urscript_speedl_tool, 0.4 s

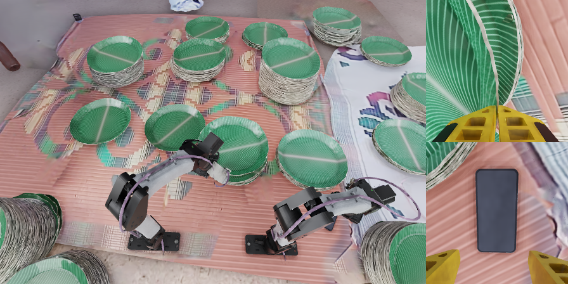R 486 866 288, 16 96 24, 83 1 -56, 59. L -10 848 459, 19 92 33, -55 38 -74, 2. Camera 982, 0 82 57, 100 0 0

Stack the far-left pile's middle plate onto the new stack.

speedl(in_tool([0.000, 0.000, 0.000, 0.00, 0.00, 0.00]), a=5) # right
rq_move(94) # right
speedl(in_tool([0.002, 0.011, 0.030, 0.00, 0.00, -0.01]), a=5) # left
rq_move(255) # left
